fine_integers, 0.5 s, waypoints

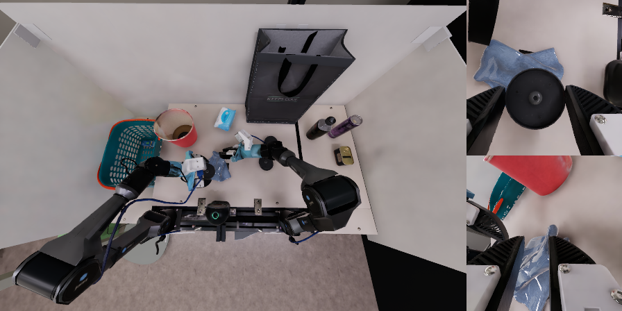R 302 25 84, 9 89 -45, 63 -40 -66, 29. L 209 98 88, 9 -56 -82, -98 -17 1, 72. Camera 110 -25 690, 28 0 -96, 1 -100 0
30241,2511,8359,-19794,-6427,-5175,2929,20922,9752,8797,20505,-17150,6254,7226

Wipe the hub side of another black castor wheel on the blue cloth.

30271,2229,7414,-19863,-6369,-5121,2776,20991,9600,8220,20561,-17248,6197,5486
